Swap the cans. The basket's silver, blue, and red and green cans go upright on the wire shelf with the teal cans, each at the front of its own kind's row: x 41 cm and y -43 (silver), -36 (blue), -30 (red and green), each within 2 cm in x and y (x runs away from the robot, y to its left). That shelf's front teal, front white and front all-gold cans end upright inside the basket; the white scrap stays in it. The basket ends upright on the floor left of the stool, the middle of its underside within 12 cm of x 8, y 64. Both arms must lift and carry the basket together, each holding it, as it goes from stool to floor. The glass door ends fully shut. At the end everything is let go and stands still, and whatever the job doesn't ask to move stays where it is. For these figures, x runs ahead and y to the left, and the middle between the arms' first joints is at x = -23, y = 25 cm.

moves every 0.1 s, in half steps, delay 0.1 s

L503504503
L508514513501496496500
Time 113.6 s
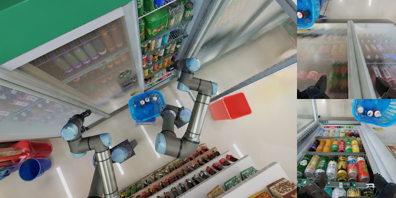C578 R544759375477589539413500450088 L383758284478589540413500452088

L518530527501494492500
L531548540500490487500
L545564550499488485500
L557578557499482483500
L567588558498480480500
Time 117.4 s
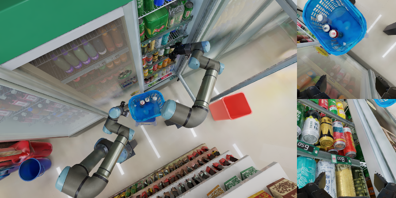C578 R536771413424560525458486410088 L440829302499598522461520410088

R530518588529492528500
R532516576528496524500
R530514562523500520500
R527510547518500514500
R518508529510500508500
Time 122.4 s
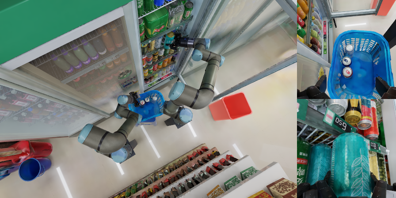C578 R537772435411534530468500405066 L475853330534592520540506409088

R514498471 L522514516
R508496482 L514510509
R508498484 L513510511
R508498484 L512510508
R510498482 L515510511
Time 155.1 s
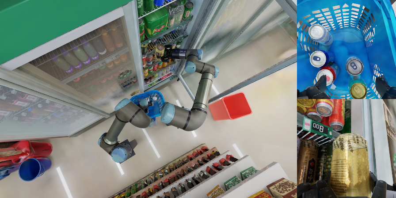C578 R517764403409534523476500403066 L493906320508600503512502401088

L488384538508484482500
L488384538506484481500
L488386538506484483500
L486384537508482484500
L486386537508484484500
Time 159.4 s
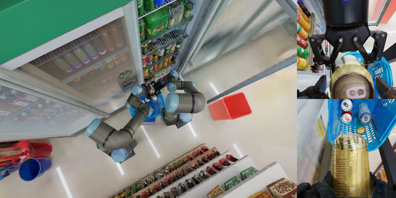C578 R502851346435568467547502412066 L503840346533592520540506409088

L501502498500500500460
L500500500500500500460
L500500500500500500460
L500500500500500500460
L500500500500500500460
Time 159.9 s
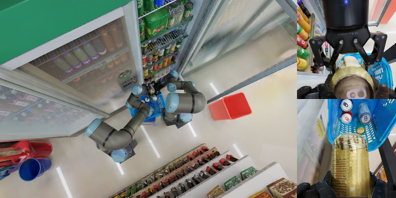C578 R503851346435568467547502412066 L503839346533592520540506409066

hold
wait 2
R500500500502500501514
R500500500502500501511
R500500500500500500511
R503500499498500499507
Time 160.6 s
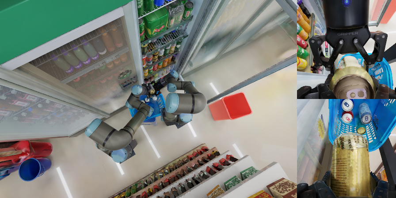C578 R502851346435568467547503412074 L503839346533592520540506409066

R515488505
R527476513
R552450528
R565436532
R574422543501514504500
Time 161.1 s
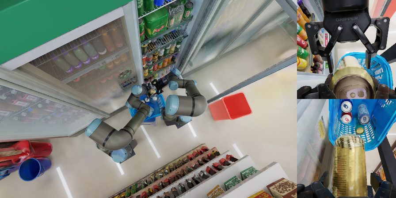C578 R508845349435568466547502412077 L503839346533592520540506409066

R572420549499528508500
R565418565501540511500
R559420576499542510500
R550422584498542512500
R549422588498542512500
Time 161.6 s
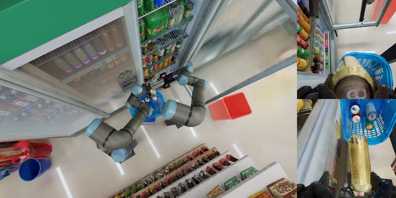C578 R523827362424563484524504403077 L503839346533592520540506409066

R545422588498540512500
R546424591498540512500
R544424590498540512500
R546424591498542512500
R544424590498542512500
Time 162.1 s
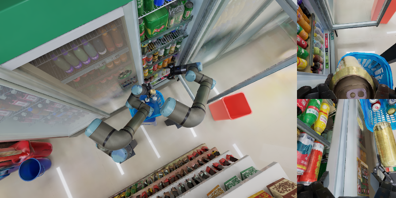C578 R533809383417555509492504400077 L503839346533592520540506409066

R546426591498542512500
R540432583499536510500
R537438573498532508500
R528454556498524506500
R522466541498520506500
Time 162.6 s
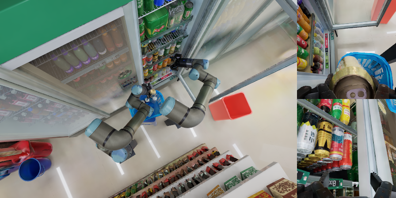C578 R542794402419548533463501407077 L503839346533592520540506409066

R512484521499510504500
R506494508
hold
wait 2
L511528493498506506490
L534602473493526521490
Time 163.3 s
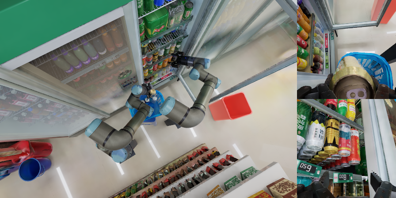C578 R544790405420547537457500409077 L503840346533592520540506408066

L557696443487550540490
L563762411483572553490
L549774390482578555490
L525738390482572549490
L508660418487550534490
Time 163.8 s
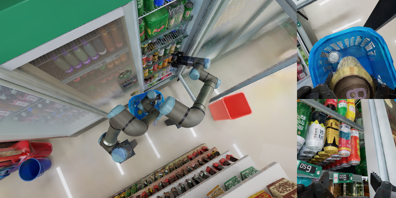C578 R544791405420547537457500409077 L514886329506600501495501400066

L500574462494524517490
L499518491499506504490
hold
hold
hold
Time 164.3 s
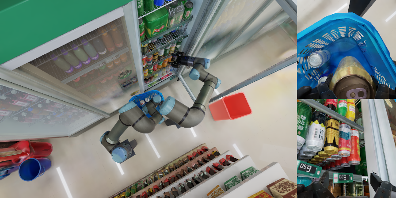C578 R544791405420547537457500409077 L514901321495600496479495402066

hold
L500512500
L500524500
L499532497
L499532497
L499532497
L499534497
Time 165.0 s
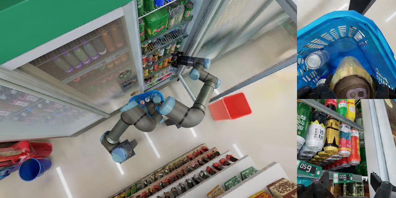C578 R544791405420547537457500409077 L514906321495600497479496402066

L501532498
L499532497
L501532498
L499534497
L498534499
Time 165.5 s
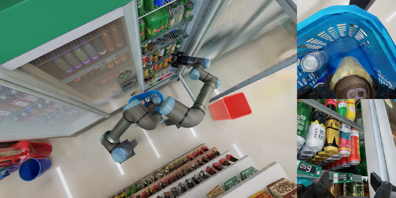C578 R544791405420547537457500409077 L514913321495600497479496402066

L499532497
L499532497
L499532497
L499534497
L499532497
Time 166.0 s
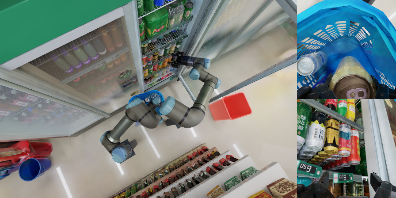C578 R544791405420547537457500409077 L514920321495600497479496402066

L499532497
L498532499
L498532499
L497532497
L497532497
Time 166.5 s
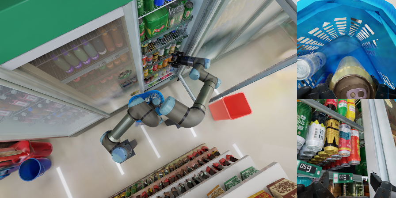C578 R544791405420547537457500409077 L513927321495600497479496402066

L497534497
L498534499
L496534499
L496532499
L497532497
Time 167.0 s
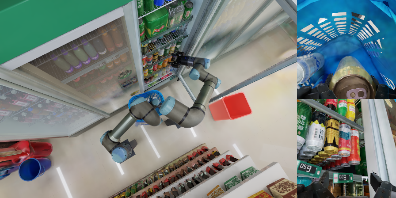C578 R544791405420547537457500409077 L513935320495600497479496402066

L499532497
L498534499
L498532499
L497532497
L497532497
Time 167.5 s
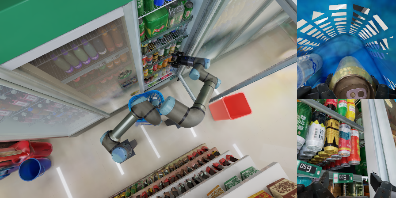C578 R544791405420547537457500409077 L513942320495600497479496402066

L497534497
L498534499
L496532499
L496526499
L497518497
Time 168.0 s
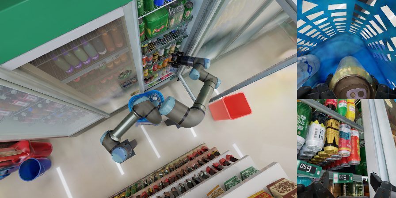C578 R544791405420547537457500409077 L512949320495600497479496402066

L499512497
L498508499
L500504500499502502515
L500502500499502502515
L499500497499502502515
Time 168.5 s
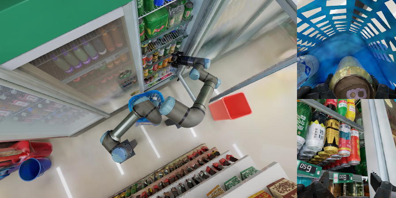C578 R544791405420547537457500409077 L512951320494600496479495402068

L499500497500500500511
hold
hold
L500484500
L502470501
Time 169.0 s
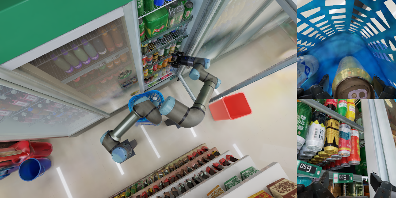C578 R544791405420547537457500409077 L512951320494600497478495402081

L504438501
L506418502
L506408502
L506414502
L504448501
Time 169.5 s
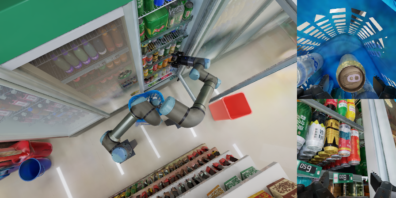C578 R544791405420547537457500409077 L513936320494600496478495402081

L502476501
hold
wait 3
L499500502500506500500
L503500505501512498500
L503498509501518498500
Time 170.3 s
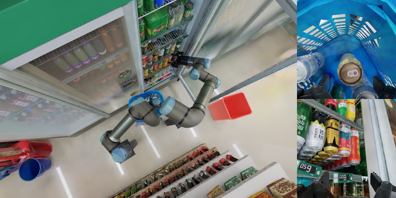C578 R544791405420547537457500409077 L513931321494600497477495403081

L504498514501524498500
L503498516501530498500
L504498520503534497500
L503498522503538497500
L505498525503542497500
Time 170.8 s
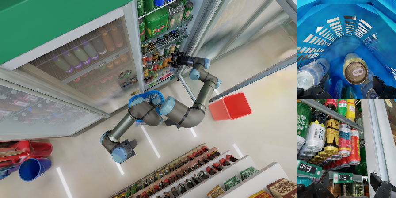C578 R544791405420547537457500409077 L514930324496600499456497410081

L505498525503546499500
L504498527503550499500
L504496527504552499500
L505496529505554497500
L505496529504554499500
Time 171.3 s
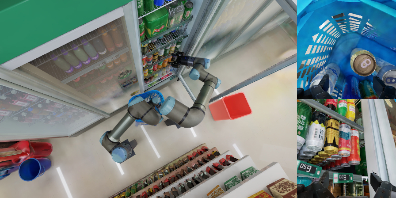C578 R544791405420547537457500409077 L515929329497600503426500433081

L504496533504556499500
L505496531506556502500
L505496531506556500500
L505494531506556502500
L503494530506554502500
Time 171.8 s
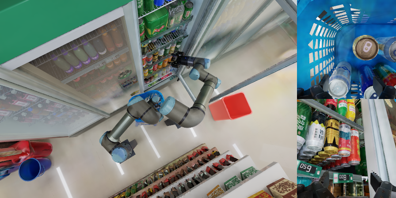C578 R544791405420547537457500409077 L517928336500600507404502472080

L503494528506552502500
L501496528506550502500
L501496528506548502500
L502496526507546504500
L501494523507542504500
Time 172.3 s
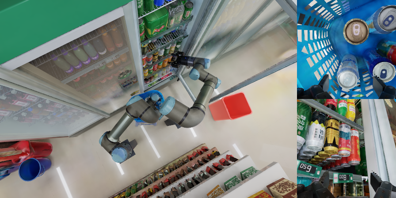C578 R544791405420547537457500409077 L518926343502599511401501512080

L502496520505538504500
L501496517504532501500
L501498517504528501500
L500498513503522503500
L501500511503516503500
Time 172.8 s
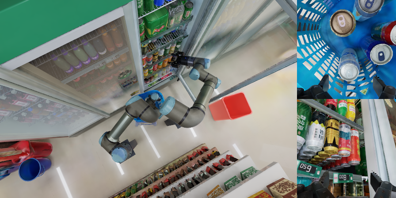C578 R544791405420547537457500409077 L518925347503599515408498539080

L498500506501510503500
hold
hold
hold
hold
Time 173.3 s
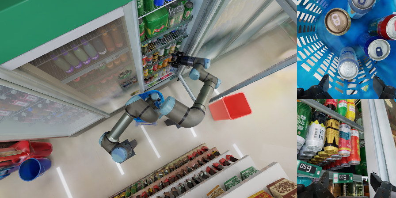C578 R544791405420547537457500409077 L518925348503599515410496544080

hold
L501512503
L503524503
L504532506
L503530505
L502530507501502498500
L502530507
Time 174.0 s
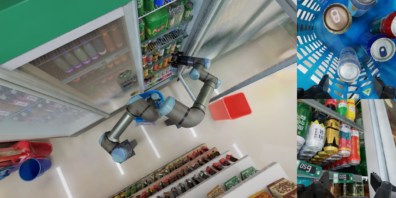C578 R544791405420547537457500409077 L519930349503599515410496544080

L504532508
L504532506
L503532505500502500500
L503530505
L501530504
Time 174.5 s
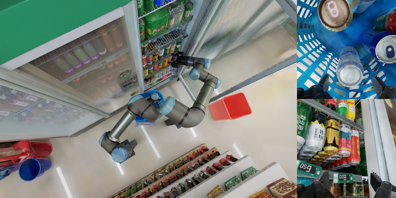C578 R544791405420547537457500409077 L519937350504599515411497545080

L501530504
L501532504
L503532505
L501532504
L501532503
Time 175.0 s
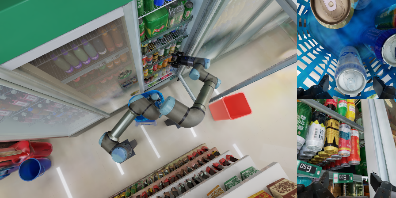C578 R544791405420547537457500409077 L520944351504599515411497546080

L501532503
L501532503
L501530503
L499528502
L499520502
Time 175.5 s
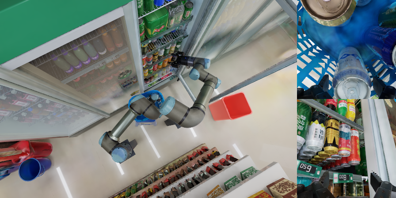C578 R544791405420547537457500409077 L520951352504599515411497546080

L499514502
L499512502
L500510500
L500506500
L500502500500502500460
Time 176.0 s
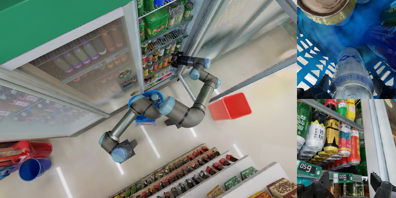C578 R544791405420547537457500409077 L520954352504599515411497546080

L500502500500502500460
L500500500500502500460
L500500500500500500460
L500500500500500500460
L500498500500500500460
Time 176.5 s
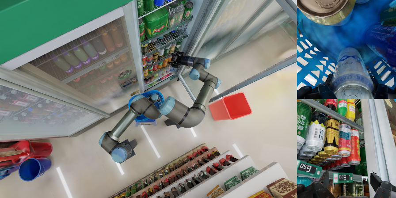C578 R544791405420547537457500409077 L520955352504599515412497547065

L500484500500500500460
L499470497
L501452498
L503442499
L503458499
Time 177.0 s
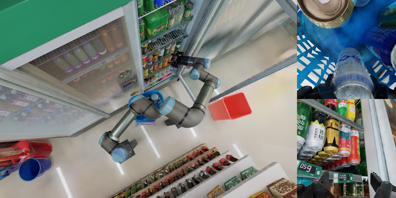C578 R544791405420547537457500409077 L519950351504599515412496547065

L503480499
L504496501
L504496501
L502496501
L501496503
L501496503
L503496503
L503496503
L503496503
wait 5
L499478497
L499454496
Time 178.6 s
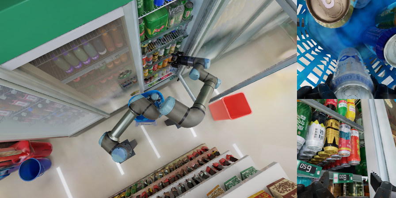C578 R544791405420547537457500409077 L519945352504599515412497547065

L499420491
L499404491
L497386489
L496378488
L492374480
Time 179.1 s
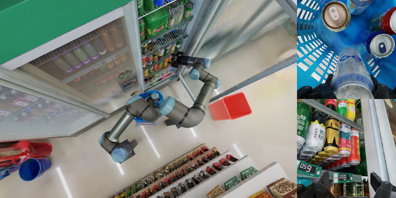C578 R544791405420547537457500409077 L519926350504599515412497547065

L485376476500498500490
L478382470497482497490
L473386468494468492490
L468390462493458489490
L463392458494458487490
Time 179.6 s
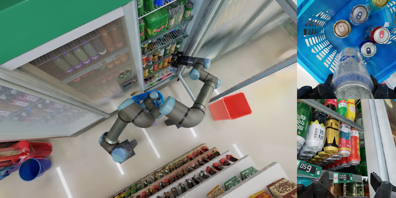C578 R544791405420547537457500409077 L515898344505599514406500535065

L457394457493458489490
L454398455491458489490
L451396463493458489490
L454394468494458487490
L454390481493458489490
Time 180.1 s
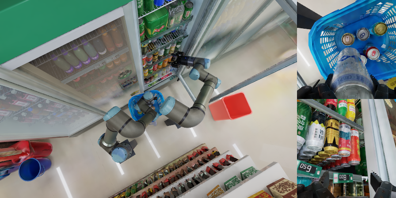C578 R544791405420547537457500409077 L505874335510599511401510502065

L452390484493458489490
L451390495493458489490
L453390497494458487490
L453390503493458489490
L454388506493458489490
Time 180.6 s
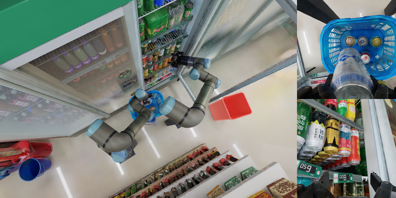C578 R544791405420547537457500409077 L495849332515598510407518469065

L455388510493458489490
L455388515494458487490
L455390517494458487490
L455390517494458487490
L455388517493458489490
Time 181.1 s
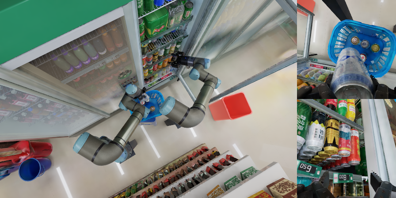C578 R544791405420547537457500409077 L484823335521597511424523439065

L455388517493458489490
L457398515493462489490
L462410513495466490490
L473434510496474492490
L480450508497480495490
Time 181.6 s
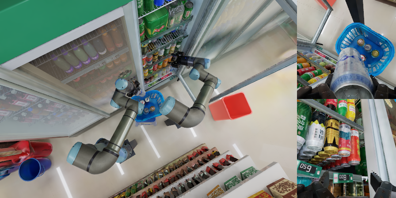C578 R544791405420547537457500409077 L475800338525596513448525419065

L490476505497490497490
L495488503
hold
hold
hold
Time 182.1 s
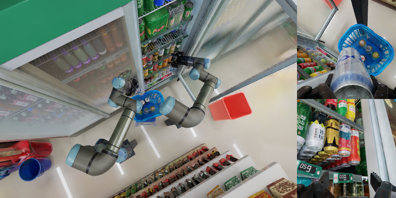C578 R544791405420547537457500409077 L473795339526596513453524415065

R493500496501498498500
R472504482497496495500
R440510464495492490500
R410518441490488484500
R391522420490486480500
R382526403489486475500
R381526389492486472500
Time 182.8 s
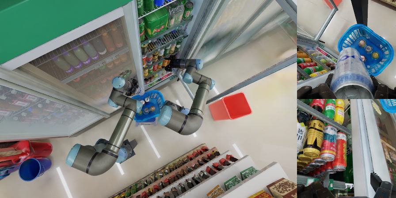C578 R527794394423557528464499407077 L473795339526596513453524415065

R382526379497490472500
R390522373500494473500
R402518369506498475500
R416510371509500480500
R430504374513504485500
